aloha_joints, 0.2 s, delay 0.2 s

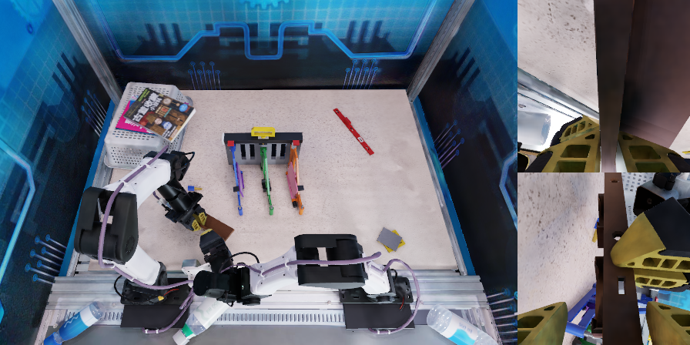R joints 92 122 63 21 63 -62, 134 156 87, 88 39 -29, 22 21 95, 51. L joints -10 92 54 -70 27 -62, 173 194 87, -36 -39 -85, 81 -59 -7, 8. Camera -151 12 970, 49 1 -87, 0 -100 -1
[-0.178, 1.597, 0.946, -1.227, 0.466, -1.075, 0.08, 1.600, 2.133, 1.101, 0.371, 1.096, -1.076, 0.54]

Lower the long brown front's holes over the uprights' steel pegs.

[-0.178, 1.595, 0.945, -1.226, 0.466, -1.075, 0.00, 1.600, 2.108, 1.098, 0.370, 1.093, -1.081, 0.55]
